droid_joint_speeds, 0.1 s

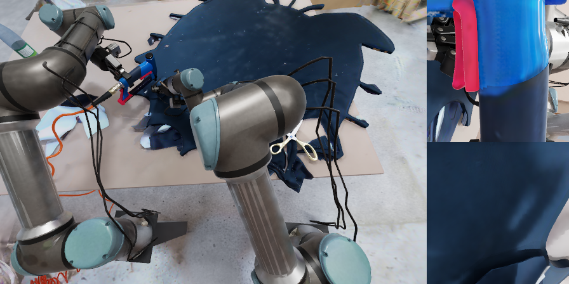R joints 118 -38 86 -181 -63 20, 617 310 42, 33 69 -65, -43 72 54, 0. L joints 102 -34 48 -33 -132 -108, 572 385 163, -55 -80 -24, -6 -25 97, 48. Camera 70 -23 741, 39 7 -92, 7 -100 -5

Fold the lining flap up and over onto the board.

[0.00, 0.00, 0.01, 0.00, 0.00, 0.00, 1.00, -0.03, 0.06, -0.11, 0.05, -0.01, -0.01, 0.91]
